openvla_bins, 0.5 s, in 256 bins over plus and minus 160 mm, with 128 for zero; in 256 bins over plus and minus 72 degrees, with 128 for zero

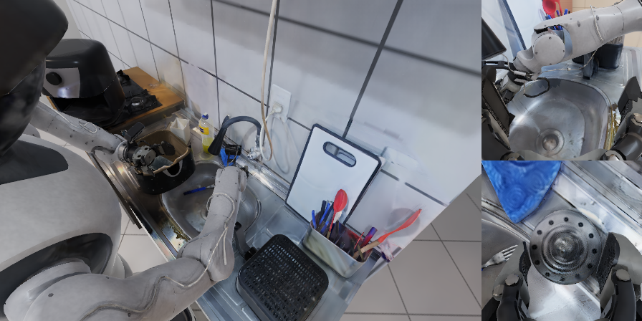R -16 46 1056, 7 -11 99, 100 6 -7, 71. L -265 2 810, 92 18 -34, -37 68 -64, 110. Camera 809, 1 -69 -72

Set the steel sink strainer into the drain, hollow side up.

130 170 69 118 128 137 132 129 129 127 128 128 128 233
